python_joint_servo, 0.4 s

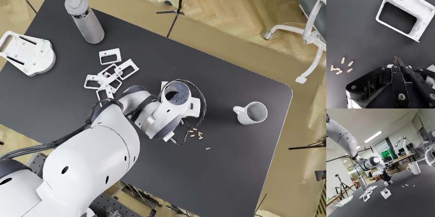R joints -10 27 -3 -123 3 150 7, 556 -124 58, 0 -1 -100, 38 92 -1, 4. Camera 400 -163 964, 18 9 -98, 47 -88 0
arm.servo_j([-0.167, 0.476, -0.046, -2.140, 0.059, 2.609, 0.124])
arm.gripper.move(0.004)

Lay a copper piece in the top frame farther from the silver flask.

arm.servo_j([-0.039, 0.365, -0.089, -2.286, 0.108, 2.647, 0.498])
arm.gripper.move(0.000)
